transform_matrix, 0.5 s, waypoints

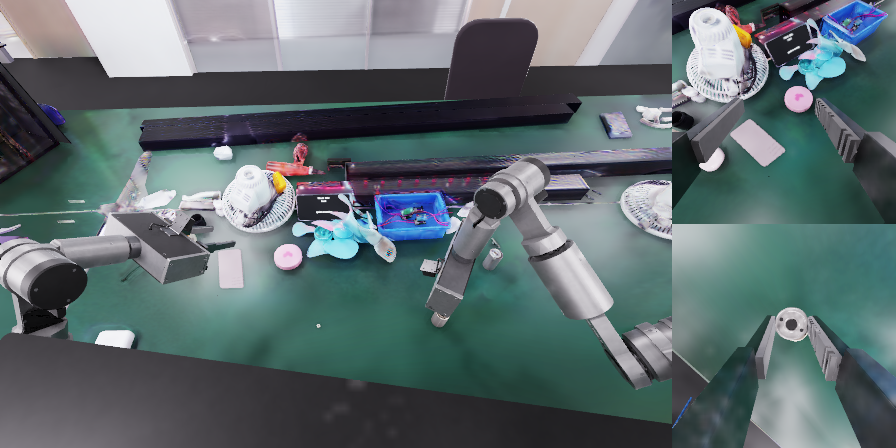R 463 -164 111, 1 0 -100, 93 -37 0, 26. L 496 299 209, 65 -35 -67, -47 -88 0, 59. Base. Head 8 52. Camera 144 8 740, 61 8 -78, 13 -99 0
right matrix: 0.367 0.930 0.007 0.463 0.930 -0.368 0.005 -0.164 0.007 0.005 -1.000 0.111; gripper: 0.026
left matrix: 0.591 -0.473 0.653 0.496 -0.315 -0.881 -0.353 0.299 0.742 0.002 -0.670 0.209; gripper: 0.059
base: 0.000 0.000 0.000
head: 0.138 0.905

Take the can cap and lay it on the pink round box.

right matrix: 0.430 0.903 -0.014 0.466 0.903 -0.429 0.029 -0.151 0.020 -0.025 -0.999 0.115; gripper: 0.015
left matrix: 0.588 -0.474 0.655 0.496 -0.316 -0.880 -0.354 0.299 0.745 0.001 -0.667 0.209
head: 0.138 0.904
